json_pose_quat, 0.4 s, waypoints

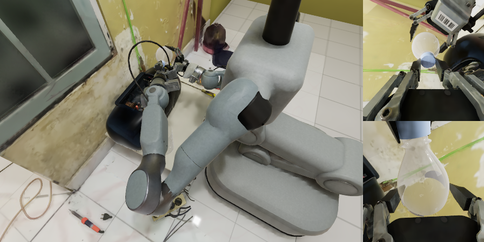R 495 -142 322, 98 -1 20, -19 -35 92, 92. L 450 -59 331, 49 -84 -22, -29 9 -95, 30. Camera 7 528 921, 26 -47 -84, -87 -48 0
{"right": {"position": [0.495, -0.142, 0.322], "rotation": [0.442, 0.523, 0.357, 0.635], "gripper": 0.092}, "left": {"position": [0.450, -0.059, 0.331], "rotation": [0.098, -0.280, 0.731, -0.615], "gripper": 0.030}}

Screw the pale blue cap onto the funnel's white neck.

{"right": {"position": [0.495, -0.140, 0.322], "rotation": [0.440, 0.522, 0.360, 0.636], "gripper": 0.056}, "left": {"position": [0.449, -0.060, 0.331], "rotation": [0.123, -0.249, 0.742, -0.610], "gripper": 0.016}}
